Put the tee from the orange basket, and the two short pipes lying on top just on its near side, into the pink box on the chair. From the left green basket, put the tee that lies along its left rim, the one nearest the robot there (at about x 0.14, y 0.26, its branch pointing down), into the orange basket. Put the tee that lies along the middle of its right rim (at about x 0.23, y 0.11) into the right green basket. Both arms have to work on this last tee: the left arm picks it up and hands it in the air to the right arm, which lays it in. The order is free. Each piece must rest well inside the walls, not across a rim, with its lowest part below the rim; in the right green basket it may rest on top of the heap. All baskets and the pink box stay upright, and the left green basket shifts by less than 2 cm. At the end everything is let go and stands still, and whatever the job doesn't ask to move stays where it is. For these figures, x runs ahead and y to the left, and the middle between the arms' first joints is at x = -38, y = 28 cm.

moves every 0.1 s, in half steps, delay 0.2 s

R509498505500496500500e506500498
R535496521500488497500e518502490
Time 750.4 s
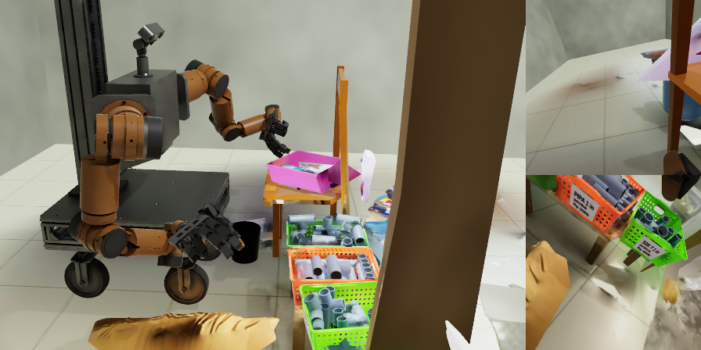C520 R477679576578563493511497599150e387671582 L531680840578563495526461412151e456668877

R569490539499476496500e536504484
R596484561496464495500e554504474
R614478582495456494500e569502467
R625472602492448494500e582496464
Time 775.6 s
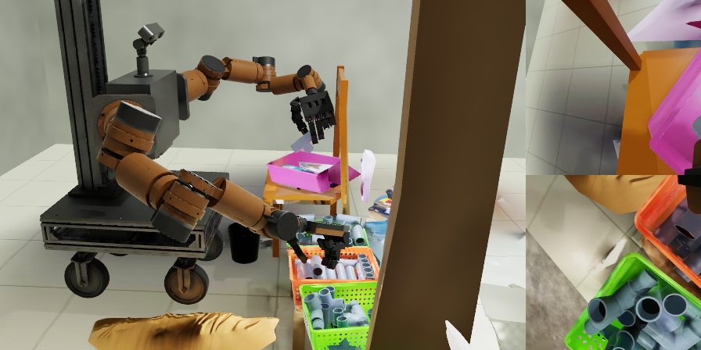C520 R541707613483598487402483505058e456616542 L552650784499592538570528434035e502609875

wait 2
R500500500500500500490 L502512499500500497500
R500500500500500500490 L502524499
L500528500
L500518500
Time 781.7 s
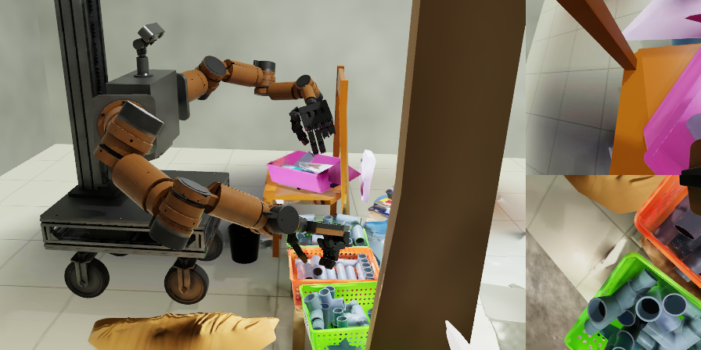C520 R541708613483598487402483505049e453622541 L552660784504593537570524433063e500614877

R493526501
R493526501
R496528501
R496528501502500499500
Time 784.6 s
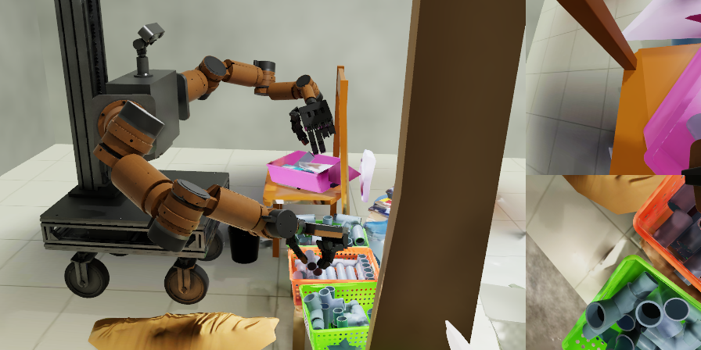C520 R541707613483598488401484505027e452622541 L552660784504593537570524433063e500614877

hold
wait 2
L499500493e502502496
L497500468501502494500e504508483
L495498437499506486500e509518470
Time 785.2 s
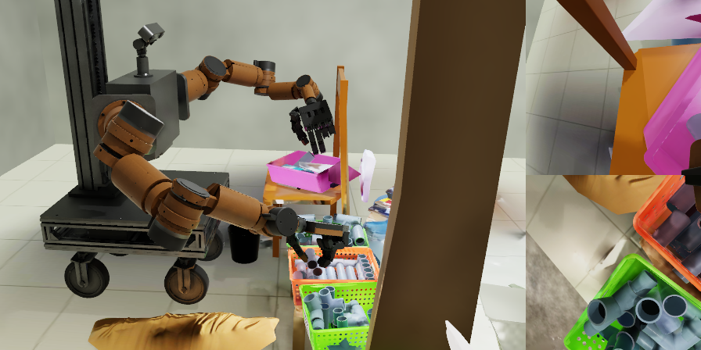C520 R541707613483598487401484505027e452622541 L552660783504593537570524433063e501615875

L490492410495508481500e512524454
L484480386492508478500e514526442
L478462366490508472500e514528429
L470442354483508467500e511528421
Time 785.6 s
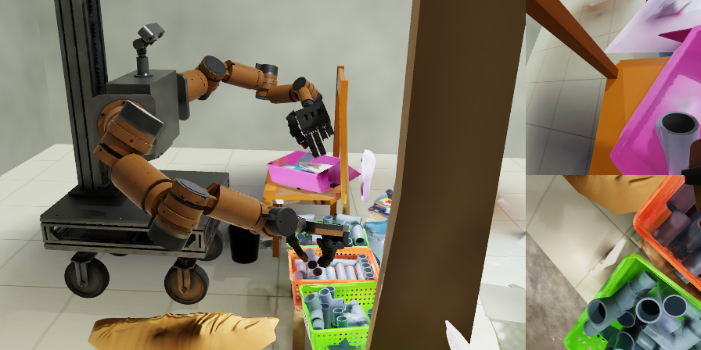C520 R541707613483598487401484505027e452622541 L551658764518592534570512429063e503619866

L461420348478510467500e507526417
L449404350475510466500e503520412
L443388358471510467500e498516416
L437380376469510469500e495512421
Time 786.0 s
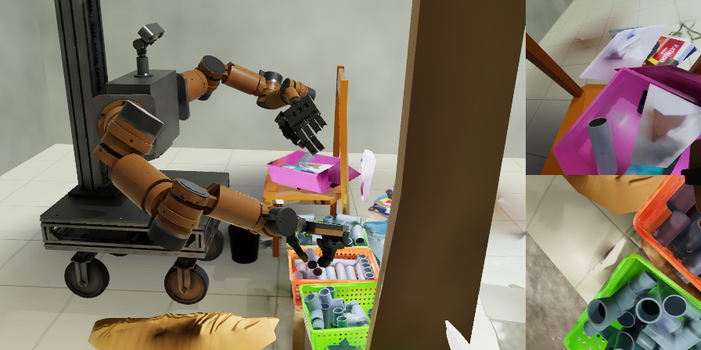C520 R541707613483598487401484505027e452622541 L543642731544588518565483426062e504624849

L433384397470508473500e491510430
L440396420474506478500e491506442
L453420446479506484500e491504458
L470452470488504492500e494502477
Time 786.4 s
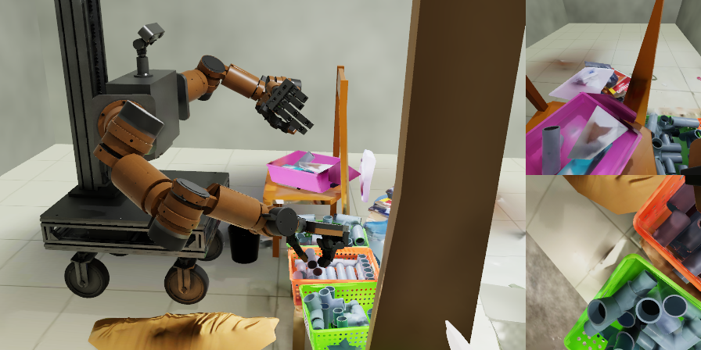C520 R541707613483598487401484505027e452622541 L529617708562578496554454429062e503626835

L488484489e498500491
L499496498
hold
hold
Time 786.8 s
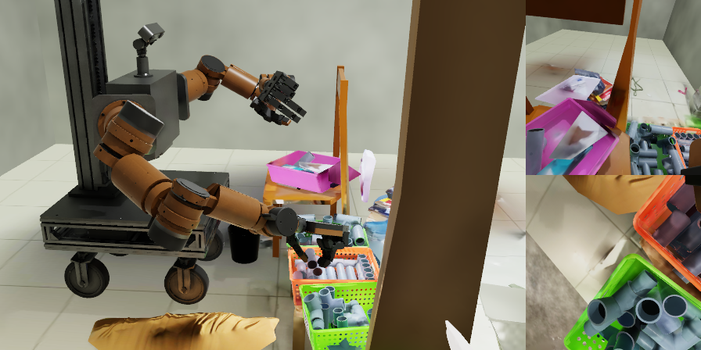C520 R541707613483598487401484505027e453622541 L526610704565576491551448431062e502627830

hold
R504486533510498500500e506504508
R508448620534496501500e520518528
R509394710562494500500e535534552
R498338763585492503500e543544571
R484296764594490508500e544546585
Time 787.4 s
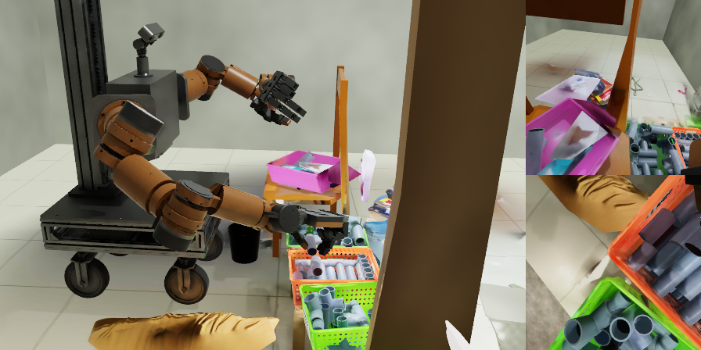C520 R542694639483597514401483498028e456626548 L526610704565576491551448431062e502627830

R472274730595490512500e539542592
R468284676587490514500e530536587
R471326617568492514500e520526572
R483396561540496508500e510516544
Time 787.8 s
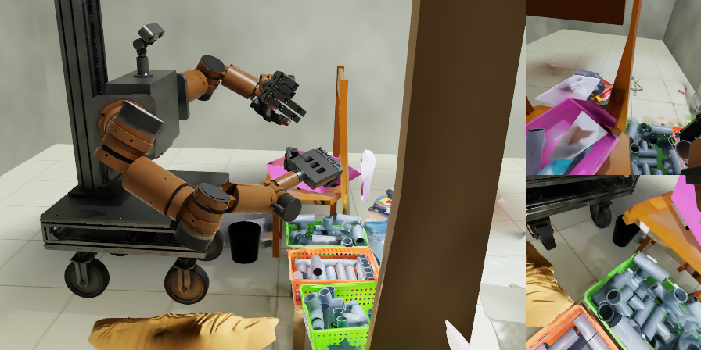C520 R537646689472562574404483478028e464634564 L526610704565576491551448431062e502627830

R491464520514498501500e503506516
R500496503
hold
hold
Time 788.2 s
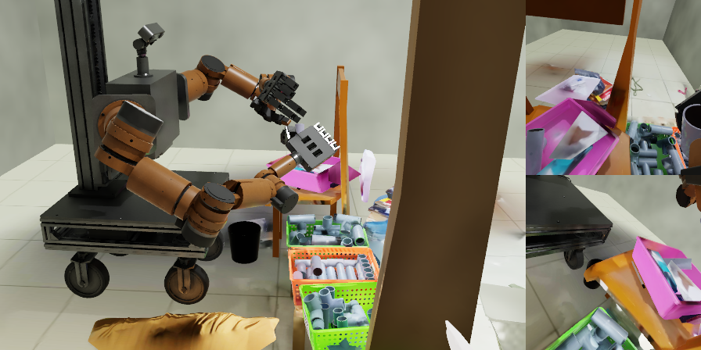C520 R535633696469547583405484473028e466637571 L526610704565576491551448431062e502627830

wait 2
L508510501
L516518500
L514516501
L516516500
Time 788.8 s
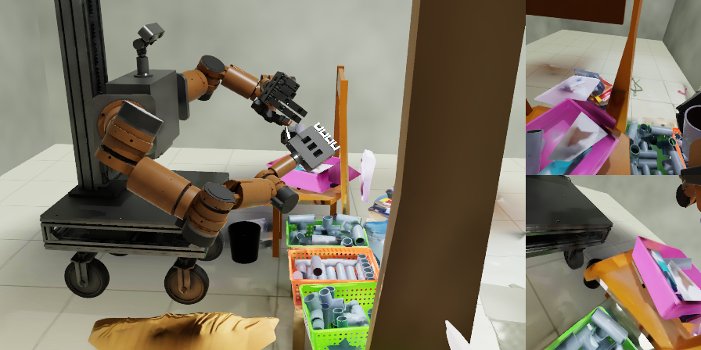C520 R535633696469547583405484473028e466637571 L528612704565575491550448431062e502627831

L517520499
L517522499e491518502
L513516500e492518499
Re494514502 L509514498
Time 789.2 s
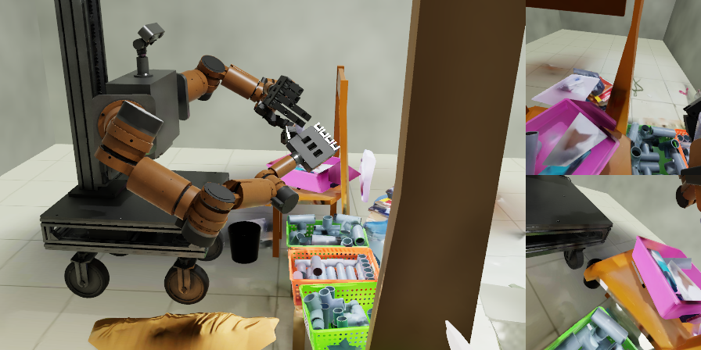C520 R535633696469547583405484473028e466637572 L532616704566575491550448431063e502628832

Re491514502 L512516498
L512516498
L507510499
L503504500
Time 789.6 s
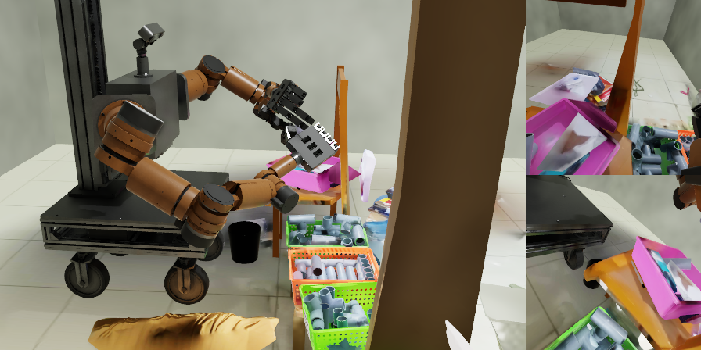C520 R535633696469547583405484473028e465638572 L534619704565575491550448431063e501631832

hold
L500502500499500498464
L499502498499500498464
L497502500
